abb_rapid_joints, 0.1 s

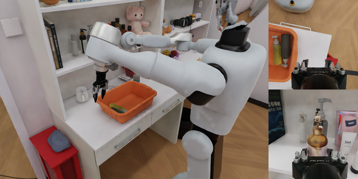R joints 14 74 -47 73 94 -22 53, 812 -9 404, 93 8 -36, 9 -100 0, 59. L joints -50 -54 101 -88 -1 -36 68, 537 231 236, 8 15 -99, -10 98 14, 55. Camera -159 778 835, 54 -66 -53, -78 -63 0
T_ROB_R: MoveAbsJ [14.4,73.8,-46.9,73.1,94.4,-21.7,52.5], vmax, fine, tool0;
T_ROB_R: g_MoveTo 59.4;
T_ROB_L: MoveAbsJ [-50.4,-54.5,100.5,-88.0,-0.9,-36.3,68.2], vmax, fine, tool0;
T_ROB_L: g_MoveTo 55.0;

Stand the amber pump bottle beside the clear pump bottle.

T_ROB_R: MoveAbsJ [14.1,74.0,-47.2,72.7,94.1,-21.3,52.2], vmax, fine, tool0;
T_ROB_R: g_MoveTo 36.6;
T_ROB_L: g_MoveTo 53.4;
